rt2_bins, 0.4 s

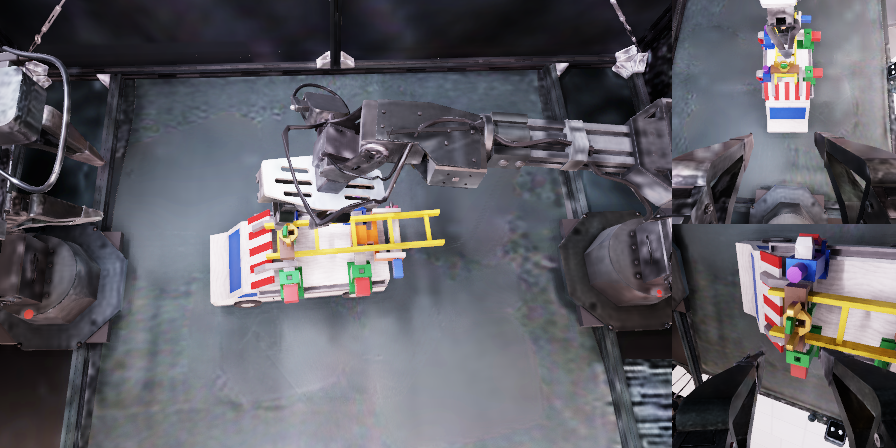R 29 68 220, -2 39 -92, 8 -92 -39, 38. L 19 261 375, 5 -59 -80, -100 -6 -1, 53. Camera -188 29 822, 34 -2 -94, -3 -100 1

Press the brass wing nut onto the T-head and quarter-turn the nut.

0 128 128 127 128 128 128 114 128 128 128 128 128 128 59
